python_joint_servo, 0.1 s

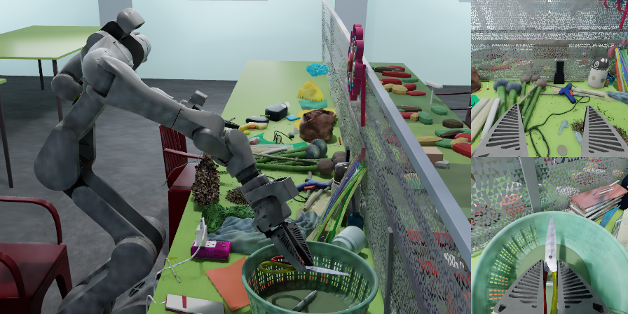R joints 78 -82 -155 -93 123 -13 -34, 597 -615 136, 57 -34 -75, -52 -85 0, 24. L joints 126 -17 -5 -163 6 16 -20, 341 246 190, 93 -3 -36, -3 -100 -1, 119. Camera 546 -1769 827, -9 93 -34, 100 10 0
right.servo_j([1.362, -1.428, -2.699, -1.615, 2.142, -0.223, -0.592])
right.gripper.move(0.024)
left.servo_j([2.207, -0.289, -0.092, -2.845, 0.104, 0.276, -0.346])
left.gripper.move(0.119)

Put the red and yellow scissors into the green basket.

right.servo_j([1.180, -1.344, -2.687, -1.570, 2.193, -0.077, -0.529])
right.gripper.move(0.000)
